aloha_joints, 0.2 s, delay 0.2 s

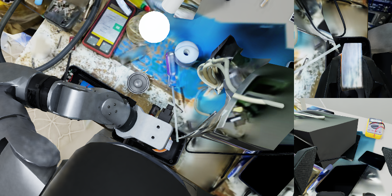R joints 21 -20 -69 -38 29 41 72, 170 -281 200, 90 35 -26, 37 -93 3, 82. L joints -34 53 -48 -52 -40 60 -19, 135 -11 76, 2 -70 -71, -100 -4 1, 22. Camera 102 9 734, 15 8 -99, 48 -88 0
[-0.597, 0.930, -0.839, -0.906, -0.703, 1.046, -0.326, 0.27, 0.370, -0.341, -1.209, -0.656, 0.513, 0.718, 1.265, 1.00]

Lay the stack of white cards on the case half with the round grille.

[-0.607, 0.944, -0.883, -0.887, -0.698, 1.002, -0.306, 0.14, 0.370, -0.341, -1.209, -0.656, 0.513, 0.718, 1.265, 1.00]
